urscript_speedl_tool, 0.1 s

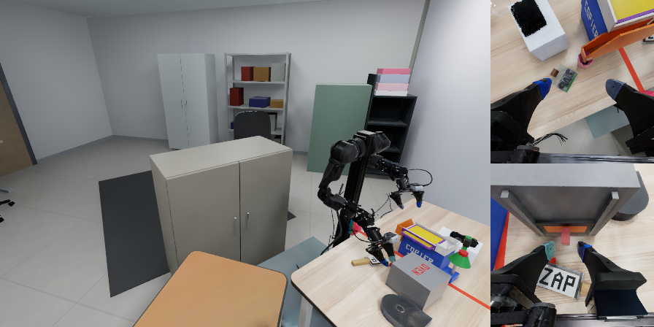R 631 790 765, 35 65 -68, -89 1 -45, 37. L 883 692 1050, 10 76 -64, -99 1 -14, 94. Camera 843, 0 39 92, 100 0 0

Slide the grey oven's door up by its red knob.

speedl(in_tool([-0.009, -0.002, 0.028, 0.00, 0.00, 0.00]), a=5) # right
rq_move(157) # right
speedl(in_tool([0.000, 0.000, 0.000, 0.00, 0.00, 0.00]), a=5) # left
rq_move(0) # left
